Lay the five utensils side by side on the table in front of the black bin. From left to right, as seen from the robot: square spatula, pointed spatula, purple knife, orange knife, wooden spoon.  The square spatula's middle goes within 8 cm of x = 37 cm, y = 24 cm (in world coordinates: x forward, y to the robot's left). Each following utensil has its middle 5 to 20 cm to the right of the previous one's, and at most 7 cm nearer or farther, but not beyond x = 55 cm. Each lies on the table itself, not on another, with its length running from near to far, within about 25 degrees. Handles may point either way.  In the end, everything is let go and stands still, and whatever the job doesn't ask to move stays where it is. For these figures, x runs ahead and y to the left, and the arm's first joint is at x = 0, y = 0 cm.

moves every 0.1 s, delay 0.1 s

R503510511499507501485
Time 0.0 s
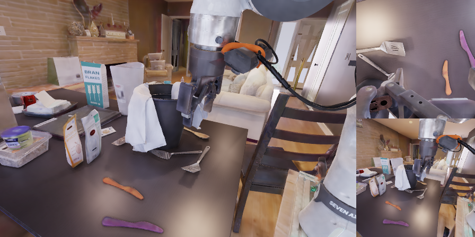C525 R514544345498599515440510421089e630452306

R506520521498514502485
R510534537497525503472
R512545548496532504483
R514553554495537504469
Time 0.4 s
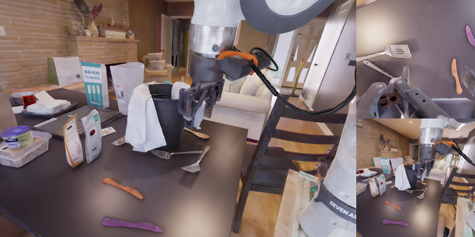C525 R516550352499599514429509430069e627452306

R515556556494539505479
R515557556494541505488
R514557555494542504500
R513557555494542504500
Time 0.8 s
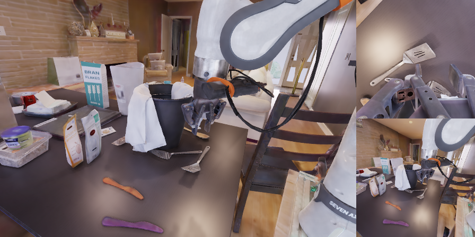C525 R522565369500600510408503462042e617449310

R512557555494542503500
R512558556495541502500
R512558558495541501500
R510557556496539501500
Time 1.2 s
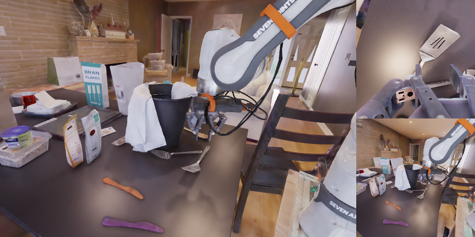C525 R526580383499600505400499498042e605447320

R507555554496536500500
R503551542497528500500
R500547531497520500500
R497532518498512500500
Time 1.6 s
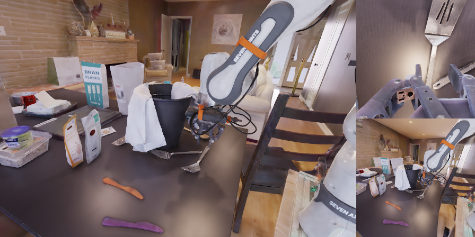C525 R531597399500600501407500537042e594450341

R496518510499506500500
R496507507501503500500
R498500506
R499498505
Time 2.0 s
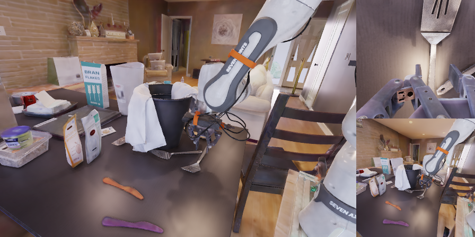C525 R531604402500600498410501543042e589453349

R500498504
R501499503
R501499502
hold
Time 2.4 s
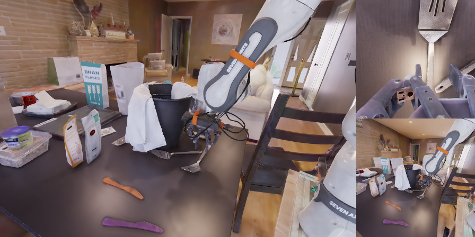C525 R530603403500600500410500544042e589453349

hold
hold
hold
R499510499
R498521498
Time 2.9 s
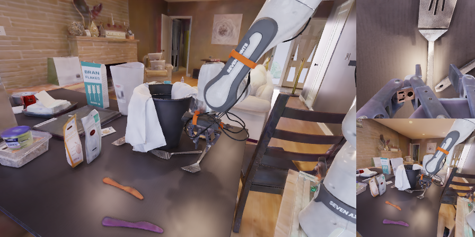C525 R530603403500600500410500544042e589453350

R498533497
R498542496
R498539496
R498533497
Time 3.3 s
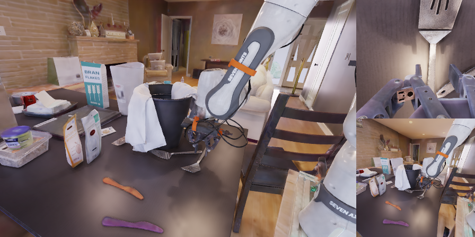C525 R531610403500600501410500544042e587456354

R497522500
R496514501
R496508501
R496505501
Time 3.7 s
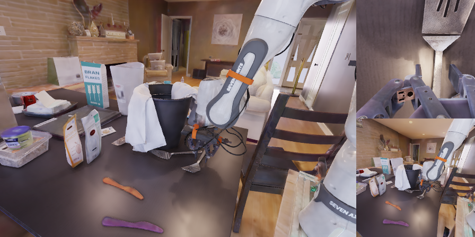C525 R531617402500600500410500544042e583459359

R497503500500500500495
R497503501500500500495
R498503500499500500489
R498503500499500500492
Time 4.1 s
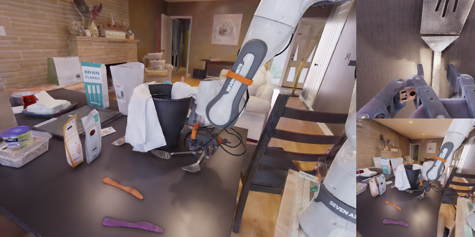C525 R530617403500600500410500544037e583459360

R498503500499500500465
R499503500499500500471
R499502500500500500474
R500501499500500500485
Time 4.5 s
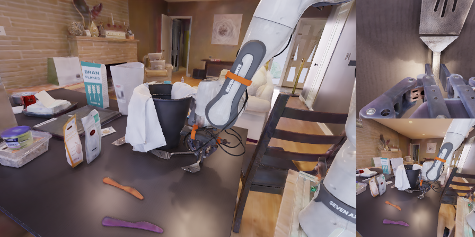C525 R530617403500600500410500544014e582460360

R500500499500500500489
R500500499500500500489
R500486499500499500489
R500472498
R495456487500492500490
R492442474500484499490
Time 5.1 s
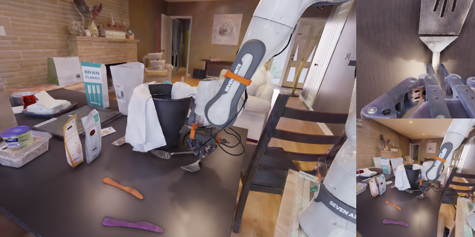C525 R529616403499600500410499544012e583459359

R489447456500473499490
R489459441500465499490
R490474432500460498490
R491485429500458498490
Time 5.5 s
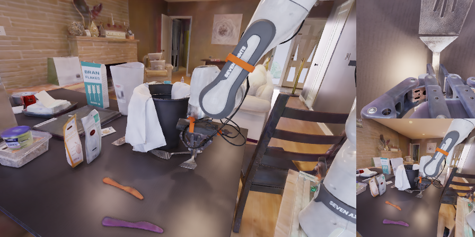C525 R520605392498600500402498519012e586454349

R489491430500457498490
R488492433501457498490
R486492436501457499490
R485492438501458499490
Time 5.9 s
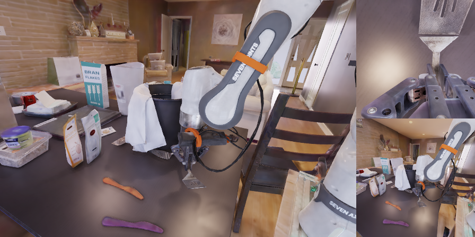C525 R513604370499600499403499476012e585452342

R486495442502459499490
R486498446502461499490
R490511458502467499490
R493523468502473499490
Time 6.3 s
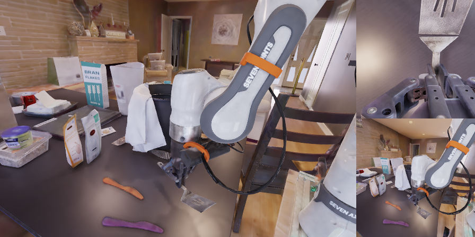C525 R507604350499600499420499440012e583452338

R495531483501482500490
R495535492499490500490
R495531499499496500490
R494525502
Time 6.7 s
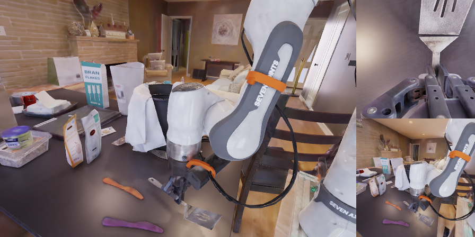C525 R506612344500600500433500426012e577455342

R494515502
R494506501
R495500502
R497497502
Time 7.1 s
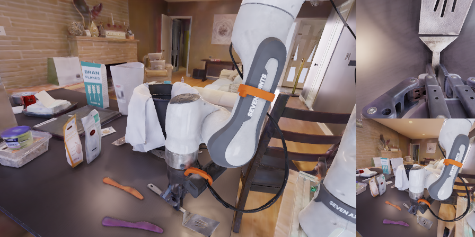C525 R506618344501600499433500426012e571459346

R498497502
R499497502
R499498502501500501524
R499498502501500501524
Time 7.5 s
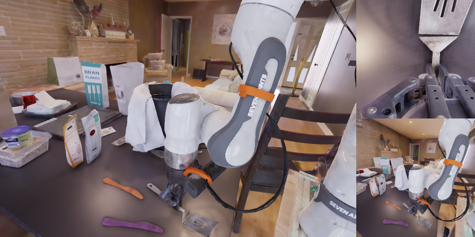C525 R505617344500600499433500426012e571459346

R500498501500500501523
R501498500500500500513
R502498500
R502499500
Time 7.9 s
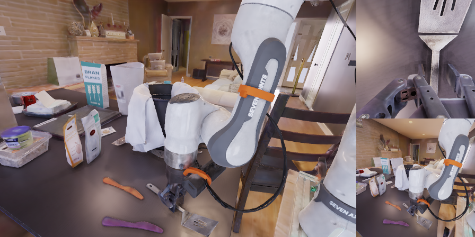C525 R505617344500600500433500426036e571459346

R502499500
R502499500
R502499500
R502499500
R502499500
R502499500
R502499500
R502499500
R502499500
R502500500
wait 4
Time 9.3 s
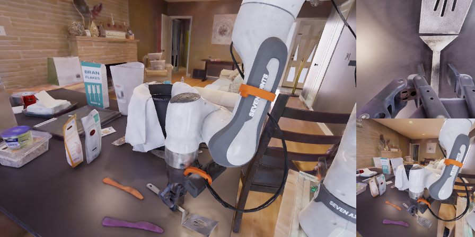C525 R505617344500600500433500426036e572459346

hold
R500485501
R501470502502499499500
R504455517505493501500
R508445532508487503500
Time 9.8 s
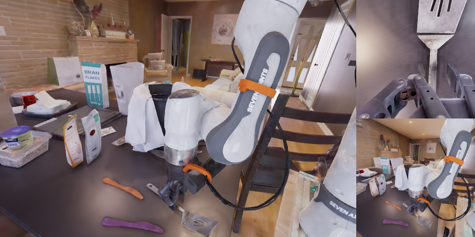C525 R504613344500600499433499425036e575457344

R514454553512479506500
R519466568514474507500
R522481576514470508500
R519490578514468510500
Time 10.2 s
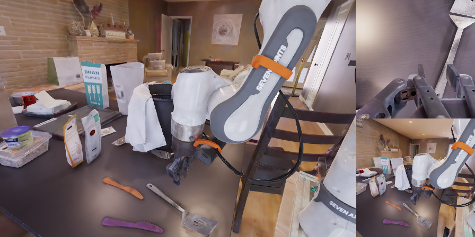C525 R507602356496600507446503416036e586451336

R516495578513467511500
R513497575511466511500
R511497573510466512505
R508499572509466512505
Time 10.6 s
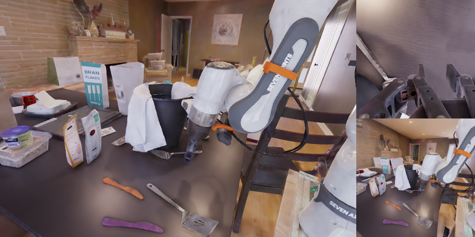C525 R515597384482597519478515403036e591450340

R506503568509467512500
R503506565508469512500
R494514551505475511500
R486522538503481510500
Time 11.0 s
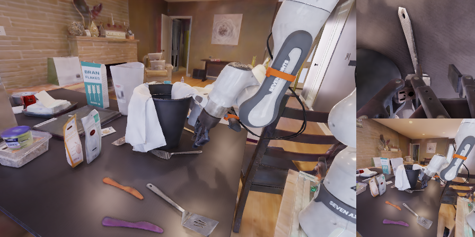C525 R522596405469592522507525404041e595453351

R480520520501487508500
R480517507500491506500
R482511501499495504500
R486506501499497504500
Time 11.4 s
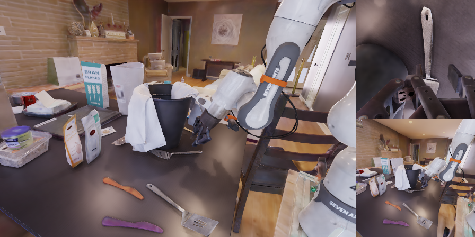C525 R521601412462590520517528405041e595457362

R489503502499498503500
R490503502499498503500
R492504501499498503500
R494504500
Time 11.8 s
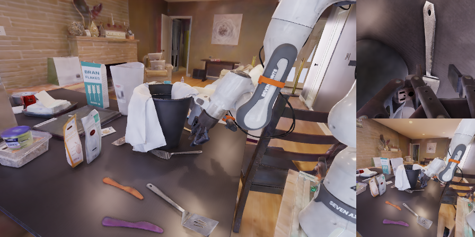C525 R519601412461590519519528406041e594458363

R497503500
hold
hold
R502498501
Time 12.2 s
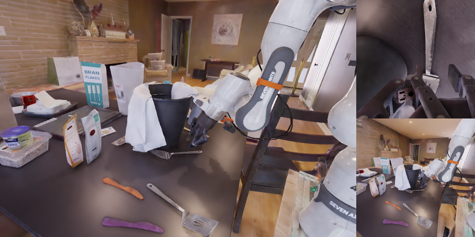C525 R518602412459589518519528406041e593460366

R502498500
R502498500
R501498499
R501498499
